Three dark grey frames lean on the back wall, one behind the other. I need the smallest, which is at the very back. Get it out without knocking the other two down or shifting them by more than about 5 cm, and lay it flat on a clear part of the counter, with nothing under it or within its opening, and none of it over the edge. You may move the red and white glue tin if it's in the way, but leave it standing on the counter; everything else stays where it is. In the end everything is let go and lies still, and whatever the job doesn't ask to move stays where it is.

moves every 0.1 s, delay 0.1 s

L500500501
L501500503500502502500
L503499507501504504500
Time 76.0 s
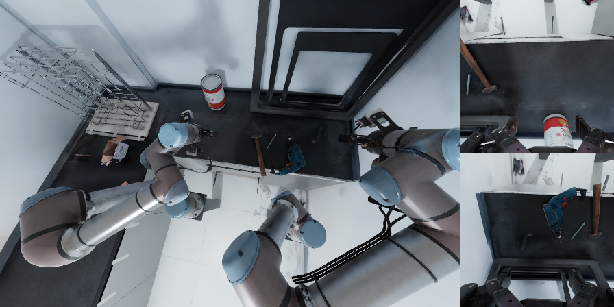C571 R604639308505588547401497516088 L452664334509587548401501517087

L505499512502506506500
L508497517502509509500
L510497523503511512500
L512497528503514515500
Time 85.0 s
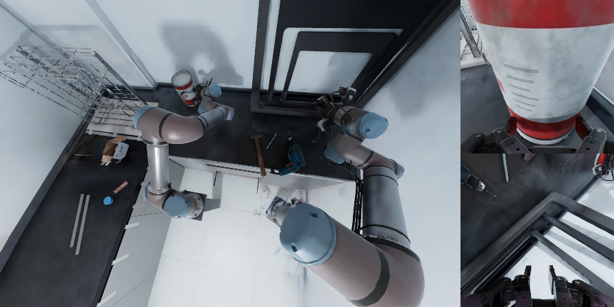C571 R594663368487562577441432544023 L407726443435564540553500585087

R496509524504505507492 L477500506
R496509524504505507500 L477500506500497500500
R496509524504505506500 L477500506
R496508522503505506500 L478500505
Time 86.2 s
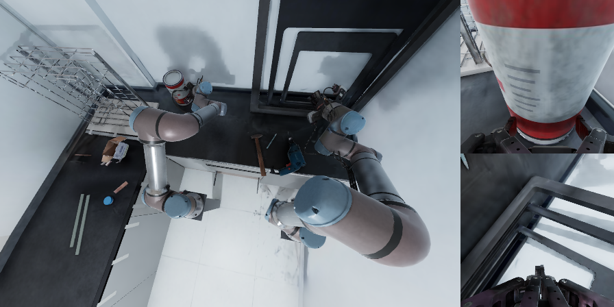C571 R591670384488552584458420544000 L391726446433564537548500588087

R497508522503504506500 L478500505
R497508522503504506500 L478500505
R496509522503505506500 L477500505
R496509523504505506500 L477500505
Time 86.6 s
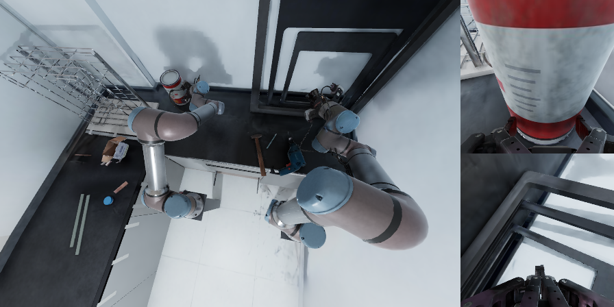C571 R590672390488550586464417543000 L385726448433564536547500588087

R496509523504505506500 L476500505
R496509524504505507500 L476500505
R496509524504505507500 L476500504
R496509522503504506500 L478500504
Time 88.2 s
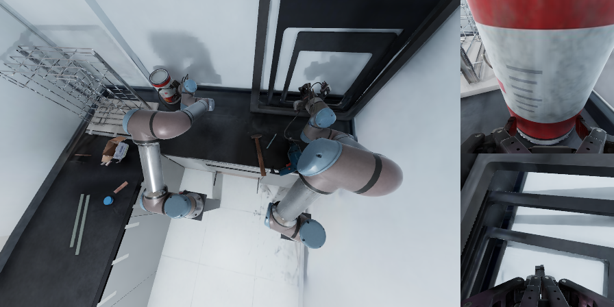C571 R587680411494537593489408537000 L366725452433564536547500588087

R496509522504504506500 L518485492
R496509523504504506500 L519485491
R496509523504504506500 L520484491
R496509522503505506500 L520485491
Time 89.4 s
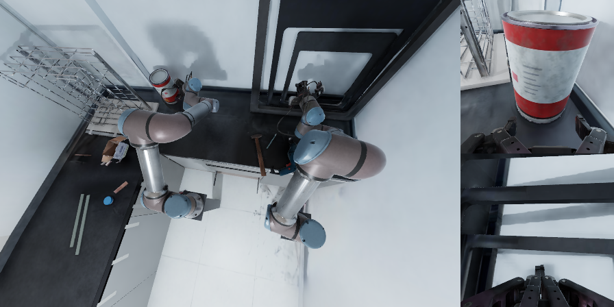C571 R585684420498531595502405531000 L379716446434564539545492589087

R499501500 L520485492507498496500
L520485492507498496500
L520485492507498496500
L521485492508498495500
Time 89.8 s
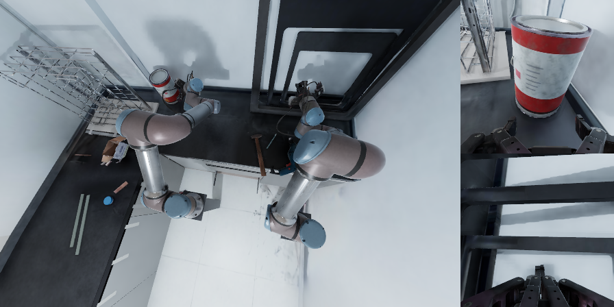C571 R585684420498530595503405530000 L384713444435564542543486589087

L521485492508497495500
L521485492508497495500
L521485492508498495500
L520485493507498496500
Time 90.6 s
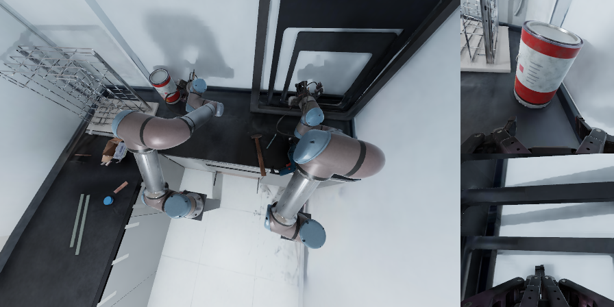C571 R585684420498530595504405530000 L393706441438563547538472588087

L520484493507498495500
L521485493507498495500
L521485493507498495500
L520486493507498495500
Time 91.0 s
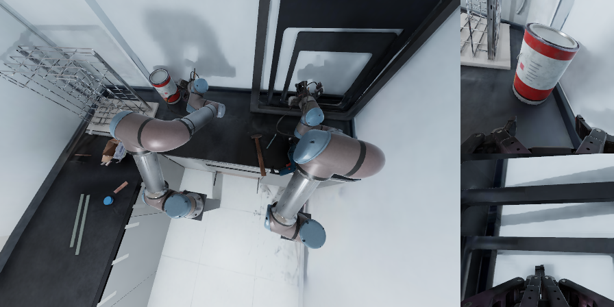C571 R585684420498530595504405530000 L398703439440563549535465587087

L520485493507498495500
L520485494507498495500
L521485494507498495500
L521485494507498495500
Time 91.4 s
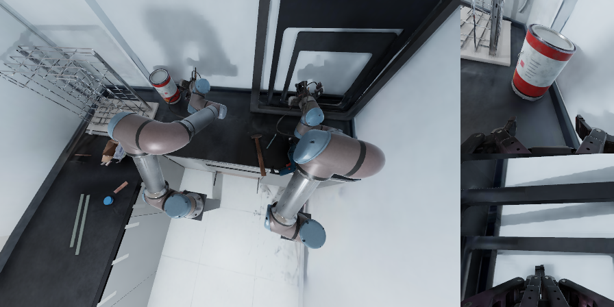C571 R585684420498530595504405530000 L403700438442563552532459585087

L521485494507498495500
L521485494507498495500
L521484494507498495500
L520485494506498495500
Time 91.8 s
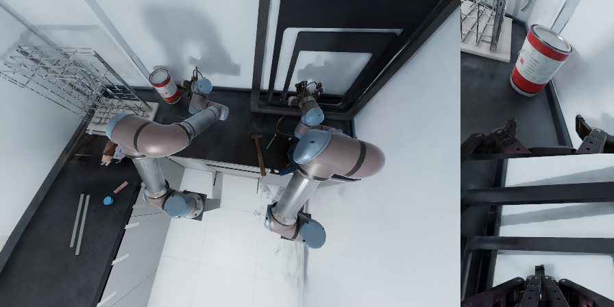C571 R585684420498530595504405531000 L408696436444562555529453583087

L519485494506498495500
L519485495506498495500
L520485495506498495500
L520485495507498495500
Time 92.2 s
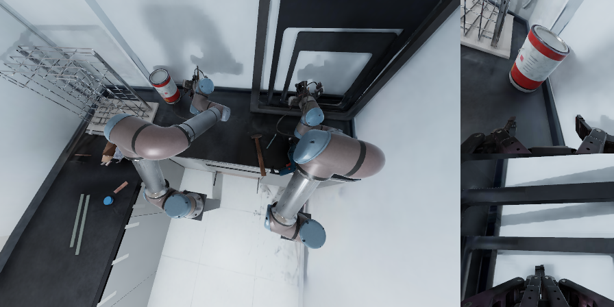C571 R585684420498530595504405531000 L412693435445562557526448581087

L521485495507498494500
L521485495507498494500
L521485495507498494500
L520485495506498495500
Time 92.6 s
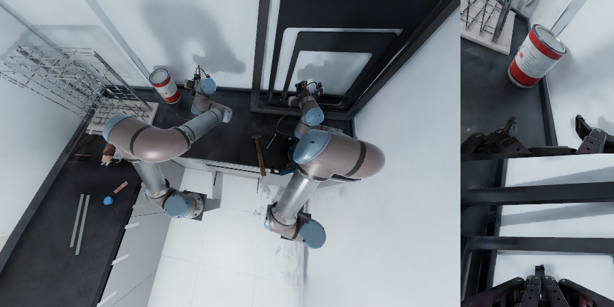C571 R585684420498530595504405531000 L417690434447561559522442579087

L520485495506498495500
L520485495506498495500
L520485495506498494500
L521485496506498494500
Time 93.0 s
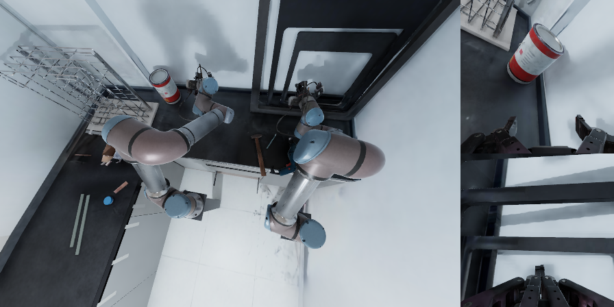C571 R585684420498530595504405531000 L422686433449560561518437576087

L521485496506498494500
L521485496506498494500
L521485496506498494500
L520486496506498494500
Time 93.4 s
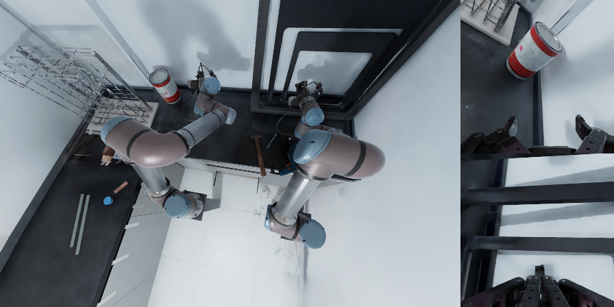C571 R585684420498530595504405531000 L427683433451560564513433573087

L520486496506498494500
L520486496506498494500
L520486496506498494500
L520485496506498494500
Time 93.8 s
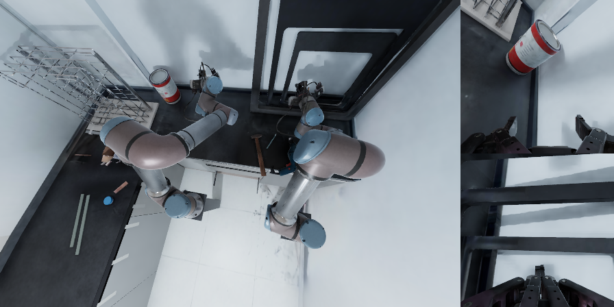C571 R585684420498530595504405531000 L432680432453559566509429570087

L521485496506498494500
L521485496506498494500
L521485497506498494500
L520485497506498494500
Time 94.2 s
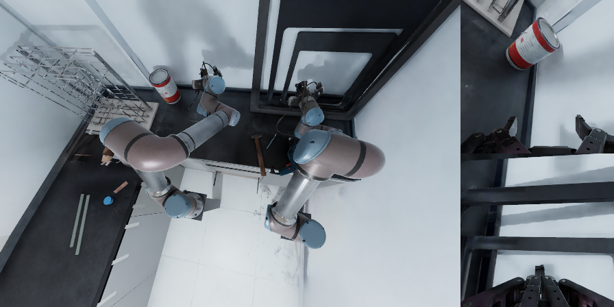C571 R585684420498530595504405531000 L437677431455558568504425567087

L519485497505499494500
L518486498505499495500
L516487498505499495500
L515488498504499495500
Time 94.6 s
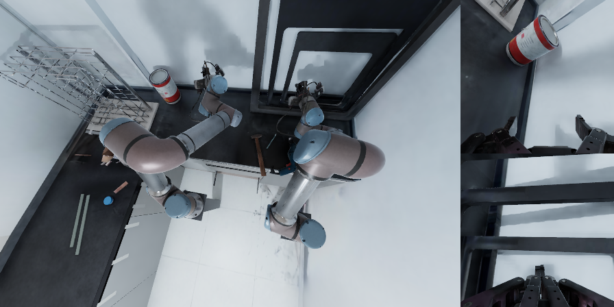C571 R585684420498530595504405531000 L441674431457557570500423563087

L513489498504499496500
L512489498504499496500
L511490498503499496500
L510491499503499497500
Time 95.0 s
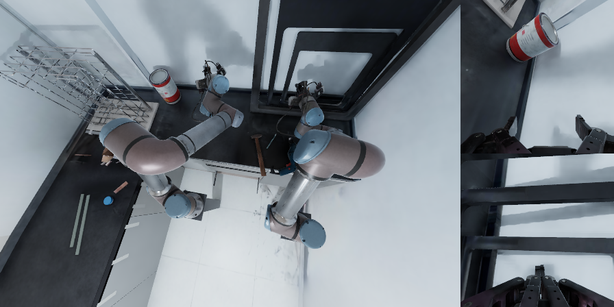C571 R585684420498530595504405531000 L444672430458557571497421561087

L509491499503499497500
L509493499502499497500
L508493499502499498500
L507493499
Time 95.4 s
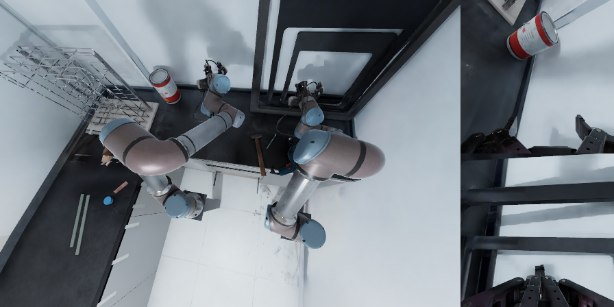C571 R585684420498530595504405530000 L446671430459556572494420560087

L506494499502500498500
L506494499
L505495499
L505495499502500498500
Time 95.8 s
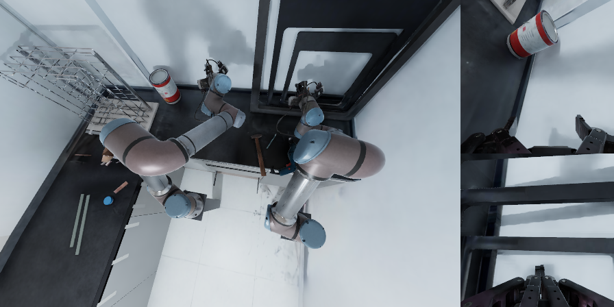C571 R585684420498530595504405530000 L447670430460556572493419559087

L505496499
L504496499
L504496498
L504496498501499498500
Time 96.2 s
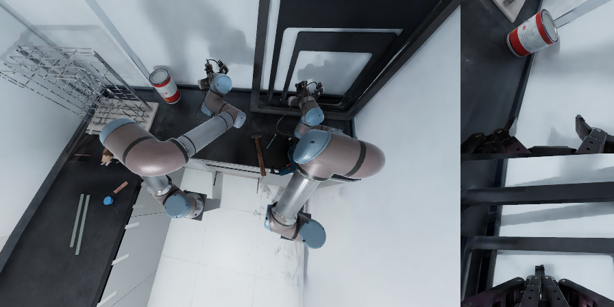C571 R585684420498530595504405530000 L448669430460556573492419558087

L504495499
L504495499
L504495499
L504495499501500499500
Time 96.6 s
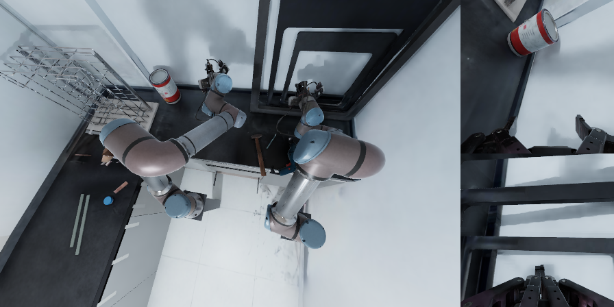C571 R585684420498530595504405530000 L449669430460556573491419558087

L504496499
L503496499
L502497499
L502497499
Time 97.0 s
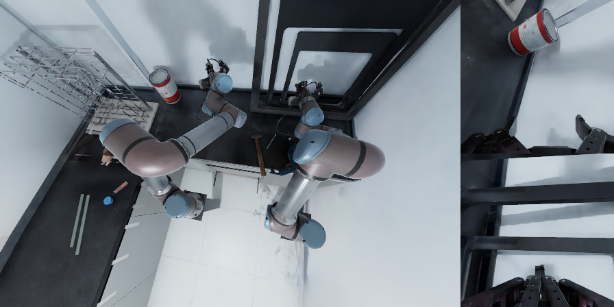C571 R585684420498530595504405530000 L450668430461556573491419557087

L501497499
L501498499
L500498499
L500498499
L500498500
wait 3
R500502506
R501504512
R501506517
R500510521
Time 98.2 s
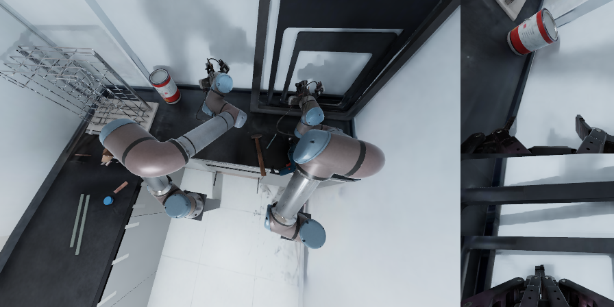C571 R585684422498530595503405530000 L450668430461556573490418557087

R500510523
R500510524500501500500
R500510524
R500510523
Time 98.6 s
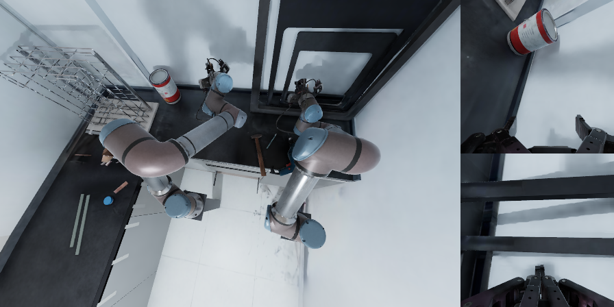C571 R585685427499530595503405530000 L450667430461556573490418557087

R500510523
R500511523
R500511524
R500511524
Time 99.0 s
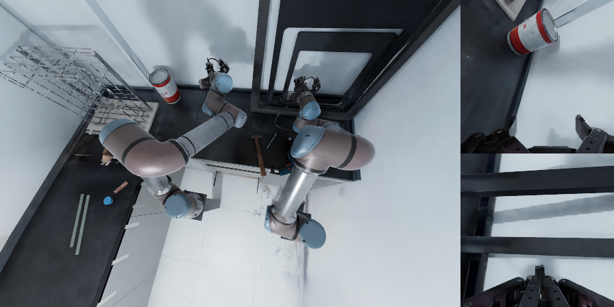C571 R585687433499530596504405530000 L450667430461556573490418557087

R500510522
R494508517
R488507512
R482505509
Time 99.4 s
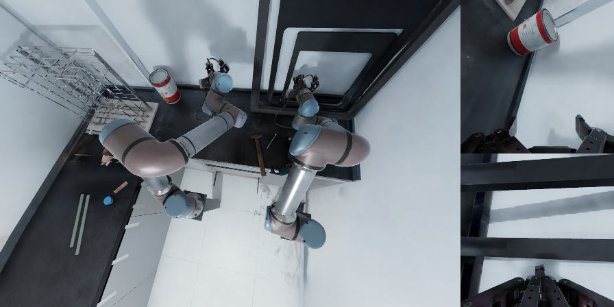C571 R585688437499530596504405530000 L450667430461556573490418557087

R478504507
R482504505
R481504504
R479504504
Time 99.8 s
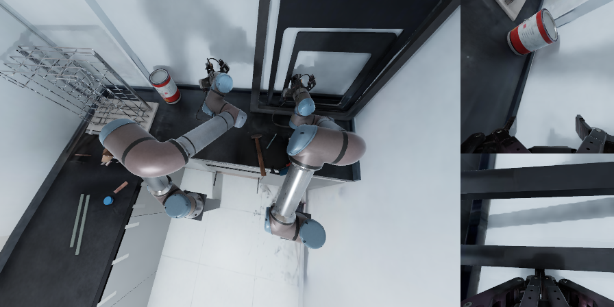C571 R580689439499530596504405530000 L450667430461556573490418557087

R477504504
R476503504
R475503504
R475503504
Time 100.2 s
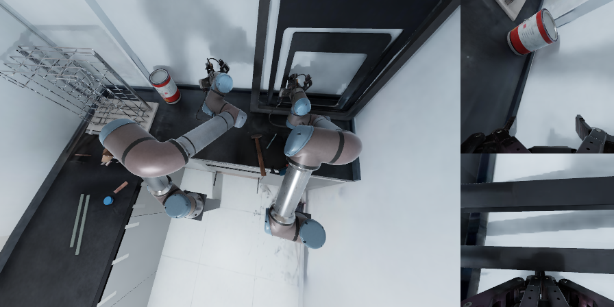C571 R575689440499530596504405530000 L450667430461556573490418557087

R474503504
R478504504
R477504504
R477504504
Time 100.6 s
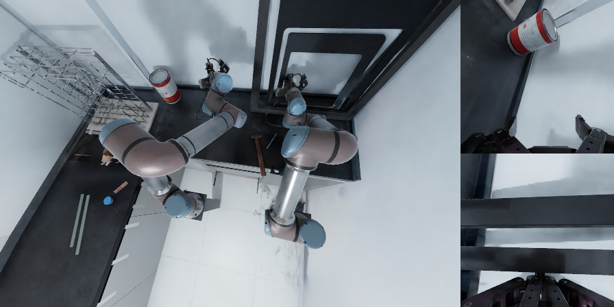C571 R570689441499530596504405530000 L450667430461556573490418557087

R476504504
R475503504
R475503504
R482500498499500500526
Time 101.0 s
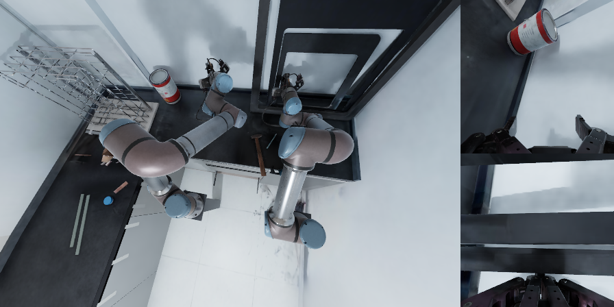C571 R564689442499530596504405530000 L450667430461556573490418557087

R489498492499500500526
R496495487499500500526
R501492482499500500526
R503490481500500500518
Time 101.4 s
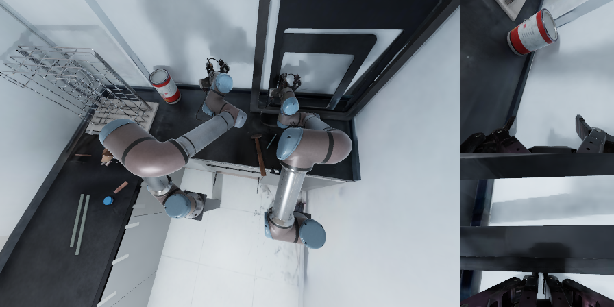C571 R562688440499530595504405530023 L450667430461556573490418557087

R505489480
R506489480
R505491483
R516480473500500500540
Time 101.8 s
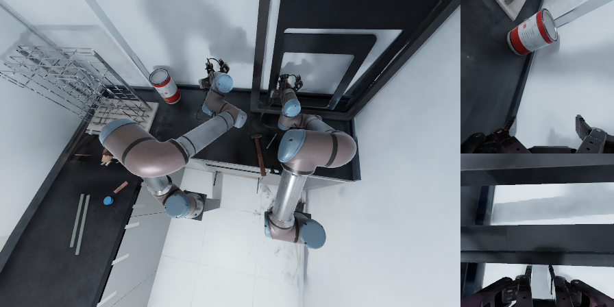C571 R563685435499530595504405530027 L450667430461556573490418557087

R528468463500500500540
R526471468500500500540
R520478475500500500540
R512488485499500500540
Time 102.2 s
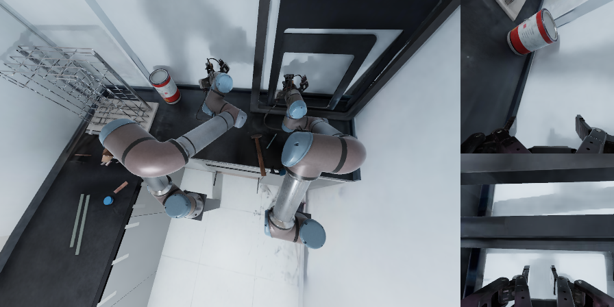C571 R568679428499530595504405530048 L450667430461556573490418557087

R506495492499499500527
R503498496499499500513
R502500498500500500510
R501501499500500500507
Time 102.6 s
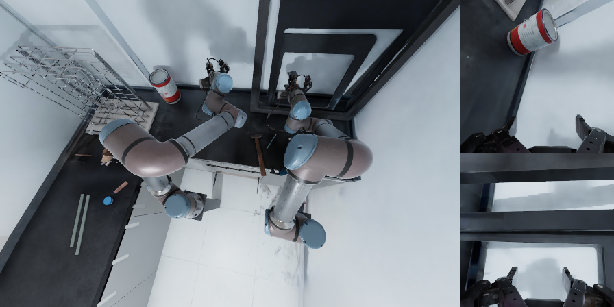C571 R570677426499530595504405530075 L450667430461556573490418557087

hold
hold
hold
hold
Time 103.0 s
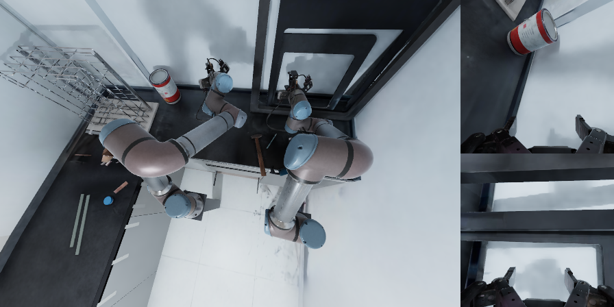C571 R570677426499530595504405530076 L450667430461556573490418557087

hold
R502502500500500499500
R506502500500500496500
R513502499500500493500
R522502499500499488500
R531503499500499483500
R540503498499499477500
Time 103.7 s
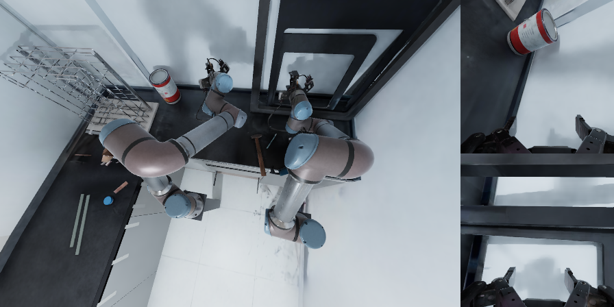C571 R574677426501530595497405530076 L450667430461556573490418557087

R548503497499499472500
R555504496498499468500
R562504494498499465500
R567504492497499462500
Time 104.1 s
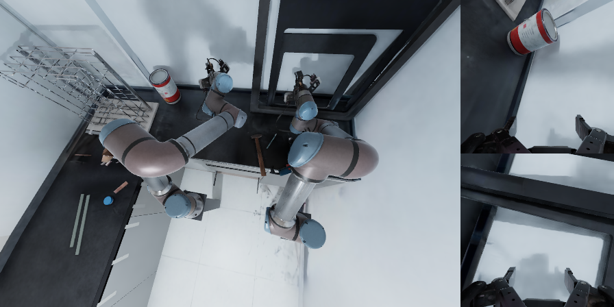C571 R585678425507529595474408530076 L450667430461556573490418557087

R571504490496499459500
R574505488494499458500
R576505486493499456500
R577505485491498456500
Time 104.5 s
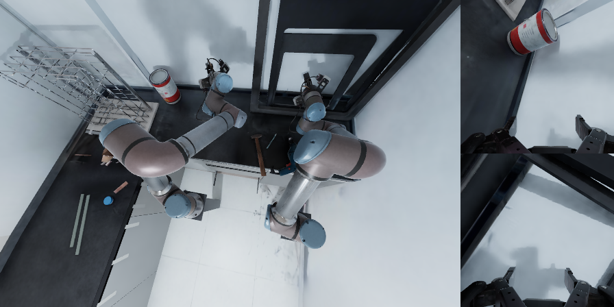C571 R603678423517529594445423533076 L450667430461556573490418557087

R577505483490498456500
R576505481489498456500
R574505480489499458500
R571505479488499459500
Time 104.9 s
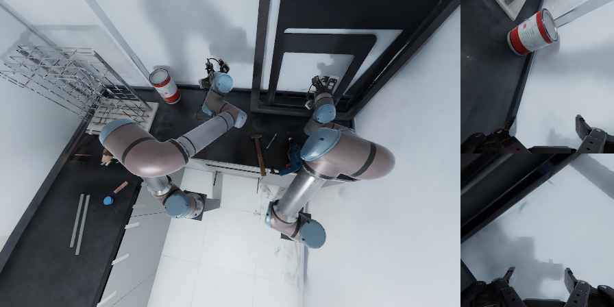C571 R621679418526528592421451537076 L450668430461556573490418557087

R567504479488499462500
R562504479488499465500
R556504480488499468500
R549504481489499472500
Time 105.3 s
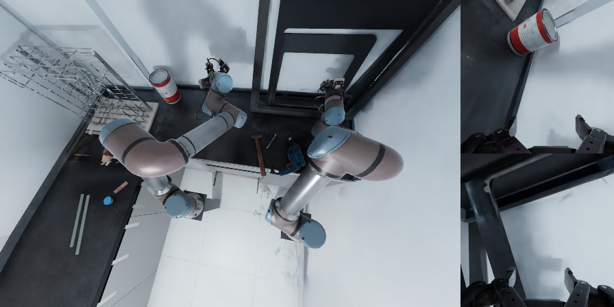C571 R637680413534528590410482540076 L450668430461556573490418557087

R541503483490500476500
R533503486492500481500
R524502490494500486500
R515502494496500491500
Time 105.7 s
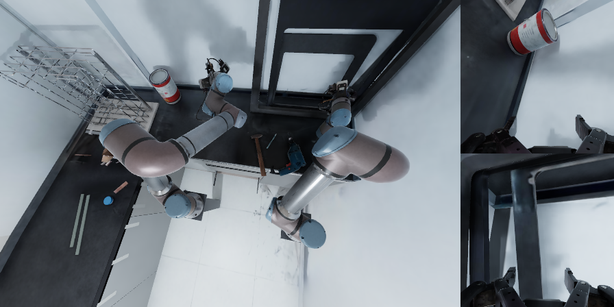C571 R647681409539528588408502540076 L450668430461556573490418557087

R508502497498500495500
R504501498
R502501499
hold
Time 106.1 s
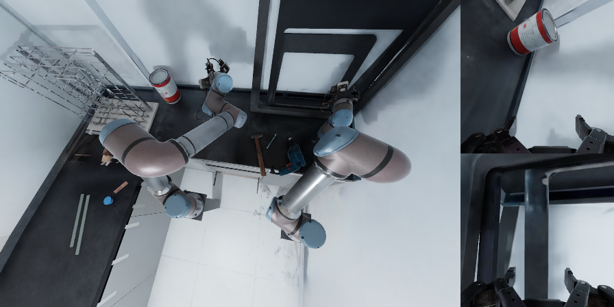C571 R648681409540528587409507540076 L450668430461556573490418557087

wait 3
R505503510
R516509530
R526515549
R528517554
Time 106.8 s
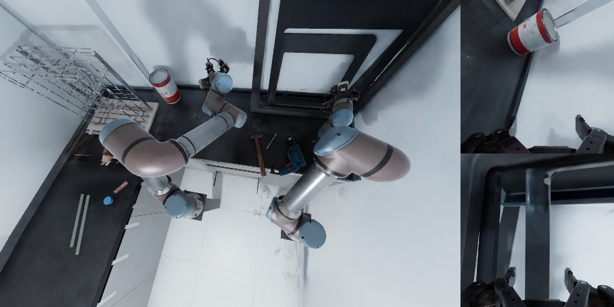C571 R651682412541528587409507540076 L450668430461556573490418557087

R521514543
R514509529
R507505516
R503502509
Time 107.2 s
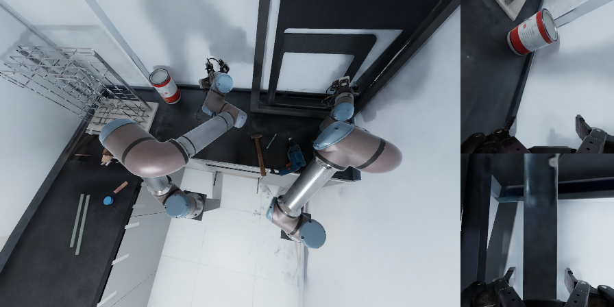C571 R656686422541528587409507540076 L450668430461556573490418557087

R501500505
R500499503
R499499502
hold
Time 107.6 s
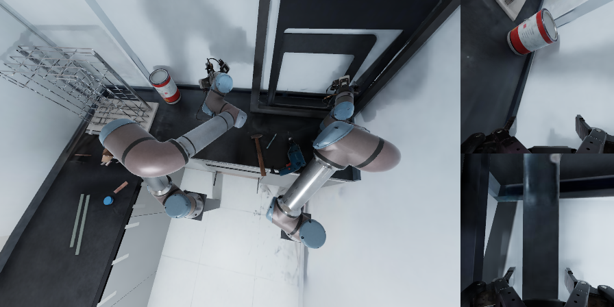C571 R657686423541528587409507540076 L450668430461556573490418557087

hold
hold
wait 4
R500500499500500500460
R500500499500500500460
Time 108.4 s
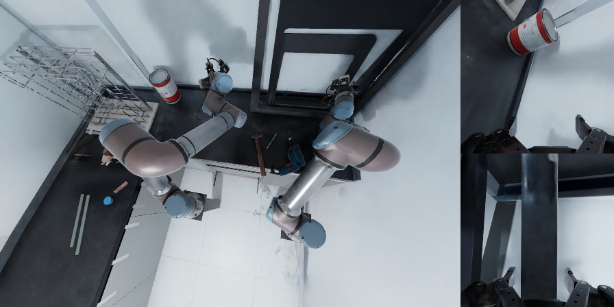C571 R656686423540528587409507540076 L450668430461556573490418557087

R500500499500500500460
hold
R500500500500499500460
R499500500500499500460
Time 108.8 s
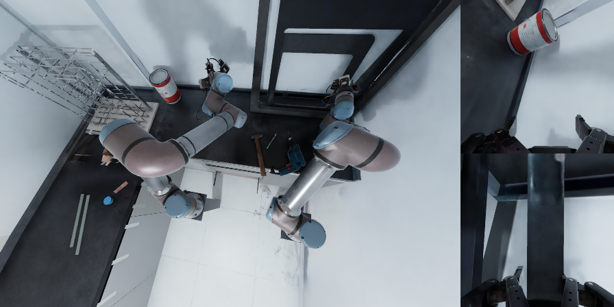C571 R657686423541528587409507540053 L450668430461556573490418557087

R499500500500499500460
R499500500500500500460
R499500500500500500460
hold
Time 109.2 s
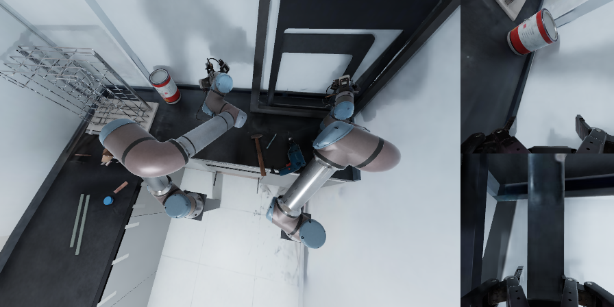C571 R656686423541528587409507540053 L450668430461556573490418557087

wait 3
R494499502 L502500500502499497500
R488498503 L504500501504499495500
R483497505 L505500502505498493500
R478496506501499500490 L507501502506498492500
R476495507 L508501503507498491500
R477494507 L508501503506498491500
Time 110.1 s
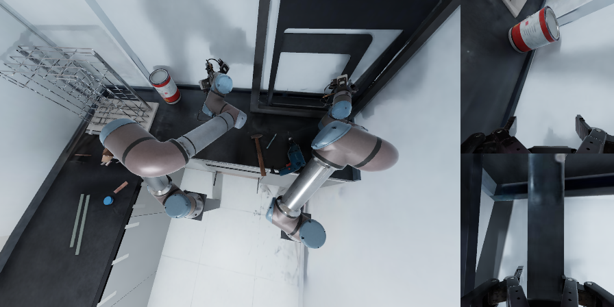C571 R653685424541527587409507540053 L451667430463554575485417553087

R476495507502500499490 L507501503506499492500
R476495507 L507501502505499492500
R476495507503500499490 L507501502505499492500
R476495507 L507501502505499492500
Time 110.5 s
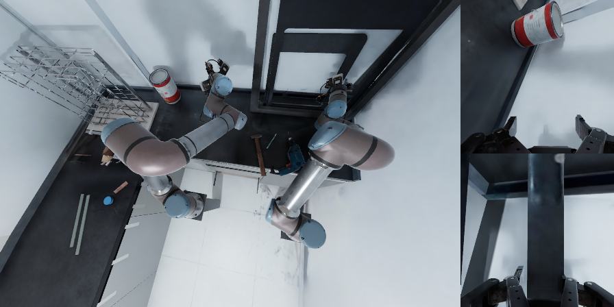C571 R647685426541527587409507540053 L453668431465553577478415549087

R476496507 L506501502505499492500
R476496507 L506501502505499492500
R475496507502500500490 L506501502505499493500
R478496506 L506501502504499494500
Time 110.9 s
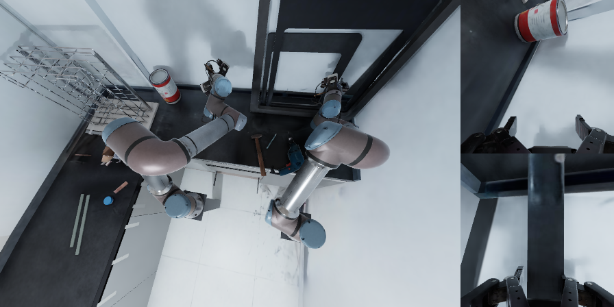C571 R642685428541525588409506540053 L454668431468552579472415545087

R478496507503500499490 L506501502504499494500
R478496507 L506501502504499493500
R478495507 L506501502504499493500
R477496507 L506501502505499492500
